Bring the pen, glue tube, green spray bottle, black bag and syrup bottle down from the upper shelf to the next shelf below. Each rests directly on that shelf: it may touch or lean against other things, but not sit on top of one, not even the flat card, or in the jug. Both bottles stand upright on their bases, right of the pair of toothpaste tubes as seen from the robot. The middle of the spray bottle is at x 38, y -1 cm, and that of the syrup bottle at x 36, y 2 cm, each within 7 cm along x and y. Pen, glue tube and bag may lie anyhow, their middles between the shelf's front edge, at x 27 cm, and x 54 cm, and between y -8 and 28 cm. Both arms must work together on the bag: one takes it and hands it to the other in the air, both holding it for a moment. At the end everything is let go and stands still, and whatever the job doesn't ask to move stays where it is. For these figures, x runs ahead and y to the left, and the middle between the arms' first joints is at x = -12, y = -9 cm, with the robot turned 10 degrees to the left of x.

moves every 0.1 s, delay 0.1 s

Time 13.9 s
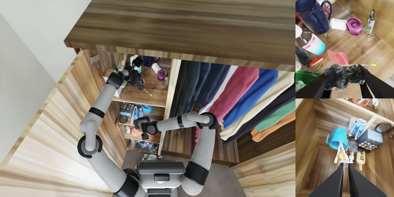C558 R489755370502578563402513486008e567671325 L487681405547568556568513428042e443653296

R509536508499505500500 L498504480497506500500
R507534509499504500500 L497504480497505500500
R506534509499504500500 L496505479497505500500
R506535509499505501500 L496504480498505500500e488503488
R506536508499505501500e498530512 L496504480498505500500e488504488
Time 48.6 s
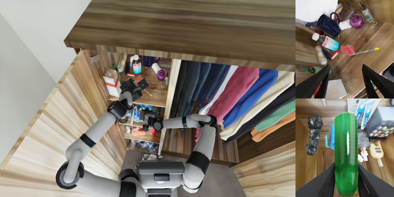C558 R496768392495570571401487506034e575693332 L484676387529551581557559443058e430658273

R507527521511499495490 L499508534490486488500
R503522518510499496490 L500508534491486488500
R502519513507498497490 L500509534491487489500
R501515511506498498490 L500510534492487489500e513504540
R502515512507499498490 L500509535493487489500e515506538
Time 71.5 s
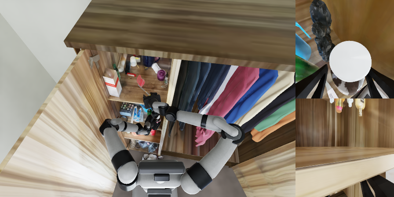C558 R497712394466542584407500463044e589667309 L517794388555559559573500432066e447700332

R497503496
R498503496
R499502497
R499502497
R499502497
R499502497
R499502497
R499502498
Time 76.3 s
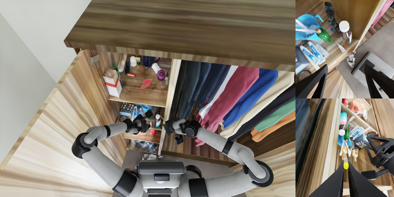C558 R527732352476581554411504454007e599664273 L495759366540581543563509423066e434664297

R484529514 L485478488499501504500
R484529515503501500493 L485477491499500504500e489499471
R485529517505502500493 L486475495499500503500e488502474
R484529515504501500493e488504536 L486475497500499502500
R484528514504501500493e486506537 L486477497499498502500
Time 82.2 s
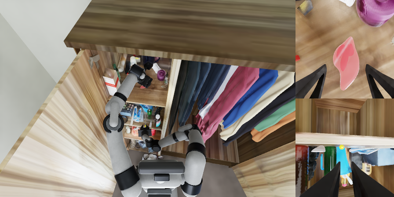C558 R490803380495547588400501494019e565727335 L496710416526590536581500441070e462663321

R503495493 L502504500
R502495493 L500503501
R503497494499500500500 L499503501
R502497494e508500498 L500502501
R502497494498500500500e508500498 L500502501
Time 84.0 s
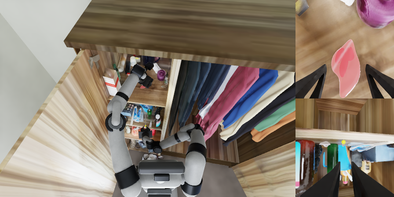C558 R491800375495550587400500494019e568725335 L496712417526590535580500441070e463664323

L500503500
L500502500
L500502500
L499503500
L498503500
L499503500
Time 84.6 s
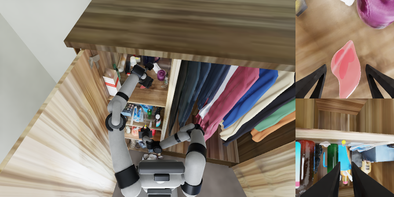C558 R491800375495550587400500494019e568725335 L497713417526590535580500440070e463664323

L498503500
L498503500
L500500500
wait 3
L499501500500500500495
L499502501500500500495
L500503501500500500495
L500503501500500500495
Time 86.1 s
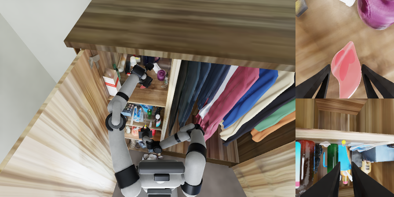C558 R491800375495550587400500494019e568725335 L497713418526590536581500441055e463665324

L501502499499501499495
L502502499499501499495
L501502499499500500495
L501502499500500500495
L502502499500500500495
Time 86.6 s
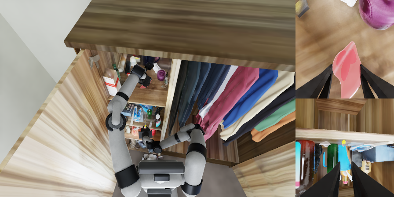C558 R491800375495550587400500494019e568725335 L496713418526590536581500441046e463665324

L500500500500500500495
hold
hold
hold
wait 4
L501498499500500500519
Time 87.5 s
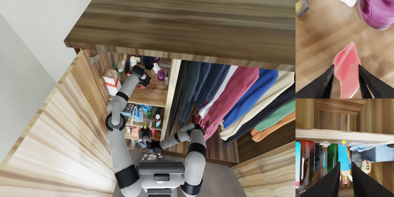C558 R491800375495550587400500494019e568725335 L497713418526590536581501441041e463665324

L501495498500500500519
L499495499502503502511
L496496500503507504500
L497497500502505503500
L496497500
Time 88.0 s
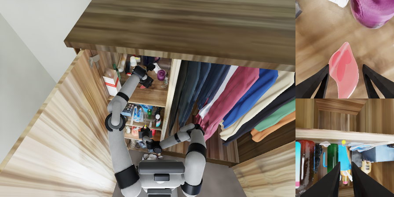C558 R491800375495550587400500494019e568725335 L498713417527590535576502436058e463664323

L496498502
L496498502
L496498502
L496498501
L496498501
L496498502
L495498502
L496498501
L500500500500500500500
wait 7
L498500501500500500495
L497500502500500500495
L496500503500500500495
L496500504500500500495
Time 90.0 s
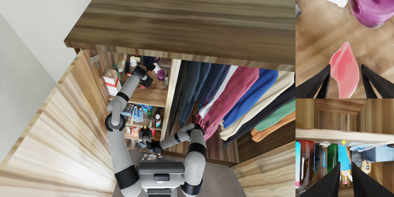C558 R491800375495550587400500494019e568725335 L498713417527590535576502435054e463664323

L498500502500500500495
L500501502500500500495
L501501501500500500495
L501501501500500500495
L501501501500500499495
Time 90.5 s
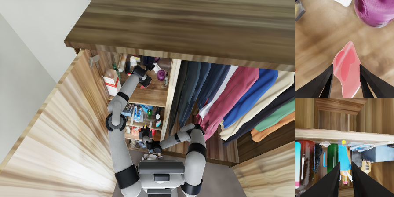C558 R491800375495550587400500494019e568725335 L497713418526590535576502435045e463664323

L501501501501500499495
L500501501501500500495
L500501501500500500495
L500500500500500500495
L500500500
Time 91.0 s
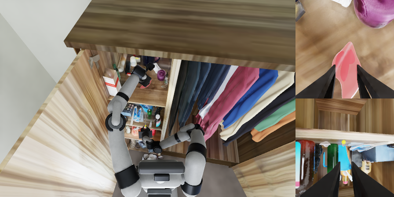C558 R491800375495550587400500494019e568725335 L497713418527590535576502436035e463664323

hold
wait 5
L500500500499498499495
L500499500499496499495
L500499500499497499495
L501499500500499500495
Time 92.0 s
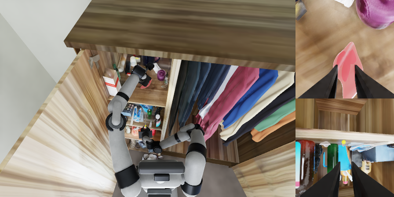C558 R491800375495550587400500494019e568725335 L497713418526590535578502438028e463665324

L501499499500500499495
L501499500500500499495
L501499500500500500495
L501499499500500500495
L501499499500500499495
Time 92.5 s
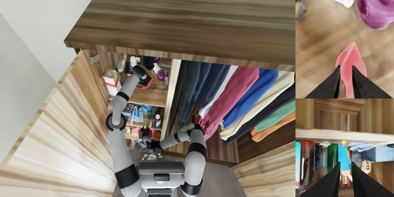C558 R491800375495550587400500494019e568725335 L497714418526590535578501438019e464665324

L500499500500500500495
L500499500500500500495
L501499500500501500508
hold
hold
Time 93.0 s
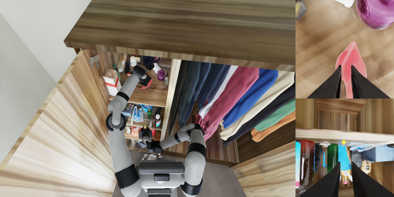C558 R491800375495550587400500494019e568725335 L497714418526590535578501438016e463665323

L500497499502506503500
L499495499504513506500
L498496499504516508500
L497495499505515508500
L497494499505515508500
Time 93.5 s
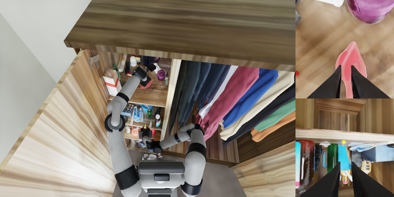C558 R491800375495550587400500494019e568725335 L496713418525591534566510426016e462663322

L498494499504516508500
L497493500504516508500
L497494499504515508500
L497494499503515508500
L497494499503516508500
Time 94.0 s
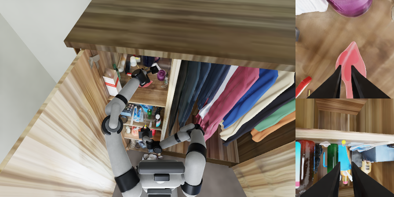C558 R491800375495550587400500494019e568725335 L495712418522591534544522413016e460661319

L498495499503516509500
L497496498503515509500
L498495498502515509500e493499497
L497495498502516509500
L498495499502516508500
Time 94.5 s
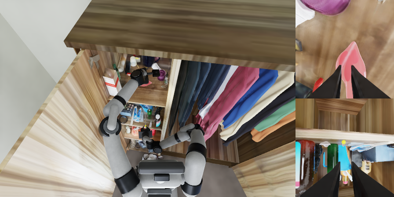C558 R491800375495550587400500494019e568725335 L494709418517593533512532406016e458660316

L496498498502515509500
L497497499502515509500
L497496499502515509500
L497495499502515509500
L494495499503515509500
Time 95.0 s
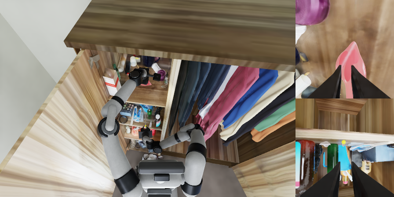C558 R491800375495550587400500494019e568725335 L494708417512594532480534408016e457660316

L493496500503515509500
L494496499502514509500
L495497499502514510500
L495497500502515510500
L495497500502515509500
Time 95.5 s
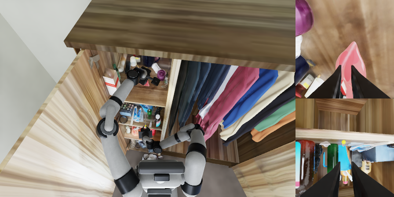C558 R491800375495550587400500494019e568725335 L493707417507594534454533418016e456660315

L496496500502515509500
L497498499502515509500
L496498500502514509500e495503503
L497498500502515509500e495504503
L495500499502515509500
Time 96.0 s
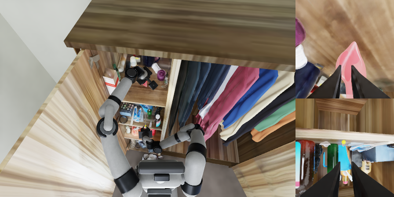C558 R491800375495550587400500494019e568725335 L492705417501593537426526438016e455660316

L495502499502514509500
L496499501503514508500
L498498501503515508500
L498500501502515509500
L500502500501515509500
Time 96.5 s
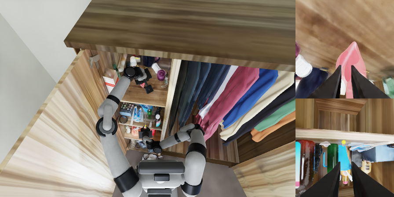C558 R491800375495550587400500494019e568725335 L489705416496591541409514460016e455661317

L501503500501516509500
L501505504501510505500
L500507508
L501509508
L500509506
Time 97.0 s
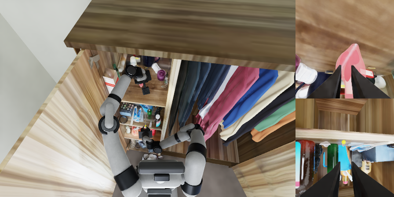C558 R491800375495550587400500494020e568725335 L489707417494590543403505476016e457663319

L501509504
L500511503
L500512503
L500512503
L500513502
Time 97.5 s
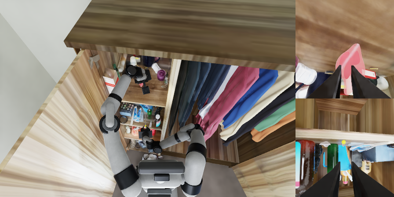C558 R491800375495550587400500494020e568725335 L489709420495590544403506476016e457664321

L500514502e495507505
L499513501e495506504
L498511499
L498508499
L499506499
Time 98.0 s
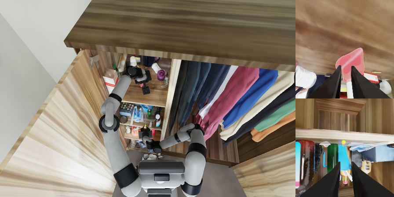C558 R491800375495550587400500494020e568725335 L489711421495590544403507476016e456665322

L498505499
L498505499
L498505499
L499503500
L499502500
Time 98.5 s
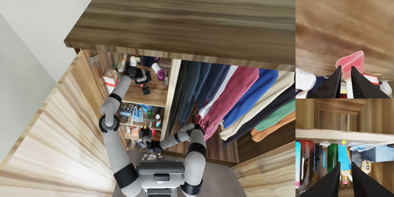C558 R491800375495550587400500494020e568725335 L489712421495590543403506476016e456665322

hold
hold
hold
hold
L500500500500500500539
L500500500500500500539
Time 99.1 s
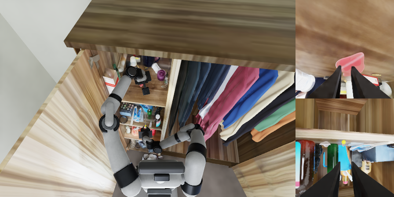C558 R491800375495550587400500494020e568725335 L489712421495590543403506476016e456666322

L501498500501500499526
L501497500501500500507
L501497500
L501498501
L501498500
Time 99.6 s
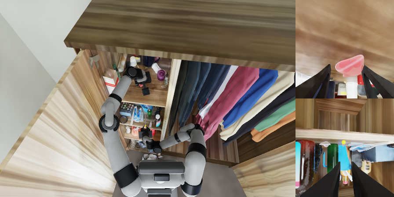C558 R491800375495550587400500494020e568725335 L489713420494590543403505476055e456665322

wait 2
L500497500
L500494499
L501488497
L501483495
L502477489
L501474484
L501475477
L501477473
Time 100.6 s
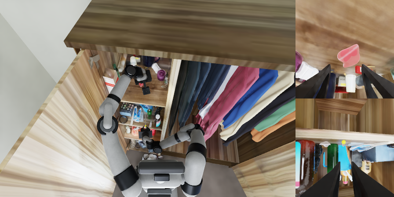C558 R491800375495550587400500494020e568725335 L490705415494590543403505476055e455662318

L500483478
L498488486
L498494490
L499498492
L500497493
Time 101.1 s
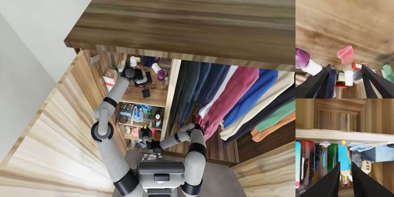C558 R491800375495550587400500494020e568725335 L490699407494590543403505477055e452657311

L501495492
L501495492e493499495
L500496493e493500496
L500497496
hold
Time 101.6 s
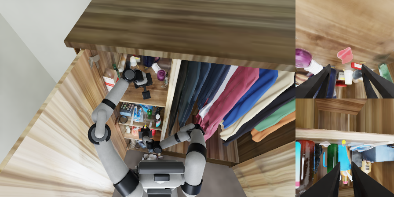C558 R491800375495550587400500494020e568725335 L490697404494590543403505477055e450656308

hold
hold
hold
hold
hold
hold
